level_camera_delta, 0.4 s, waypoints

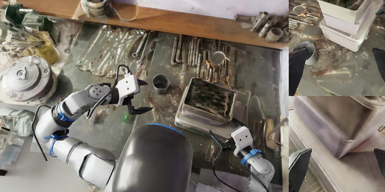R 272 635 192, -37 36 86, 86 -21 46, 82. L 10 544 265, 87 44 21, 19 9 -98, 82. Camera 740, 0 90 44, 100 0 0

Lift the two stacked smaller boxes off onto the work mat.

R497496501502499498500 L591556478504500494500
